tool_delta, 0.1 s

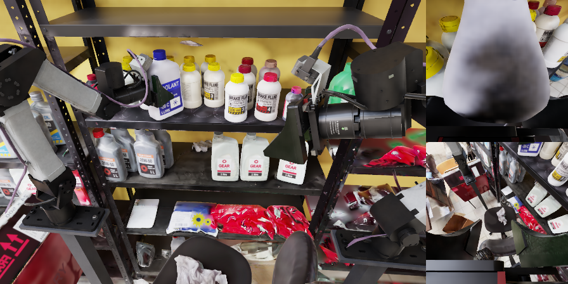R 120 288 393, -79 37 50, 56 8 82, 63. L -171 380 810, 68 5 73, 73 -1 -68, 59. Camera 460, -1 59 81, 100 1 0

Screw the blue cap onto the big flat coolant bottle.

R500500500500500500501 L496504498498500500459
